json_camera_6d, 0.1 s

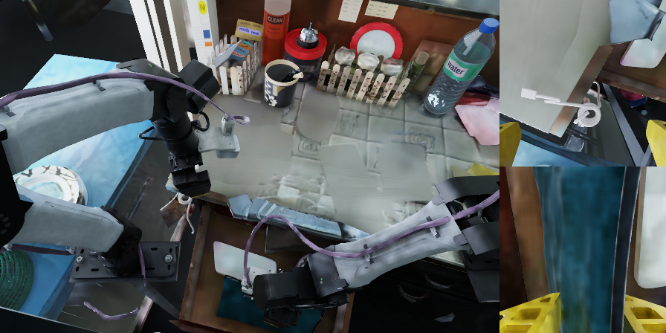R 51 312 693, -34 55 76, 29 -71 64, 32. L -110 5 649, 13 51 85, 23 82 -53, 91. Camera 651, 2 -55 -84
{"right": {"position": [0.051, 0.312, 0.693], "rotation": [-0.895, -0.439, -0.082, 0.289, -0.709, 0.643], "gripper": 0.032}, "left": {"position": [-0.110, 0.005, 0.649], "rotation": [0.964, -0.266, 0.008, 0.229, 0.816, -0.530], "gripper": 0.091}}

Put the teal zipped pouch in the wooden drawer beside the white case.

{"right": {"position": [0.054, 0.314, 0.700], "rotation": [-0.894, -0.443, -0.064, 0.309, -0.714, 0.629], "gripper": 0.055}, "left": {"position": [-0.110, 0.005, 0.649], "rotation": [0.964, -0.266, 0.008, 0.230, 0.817, -0.530], "gripper": 0.091}}
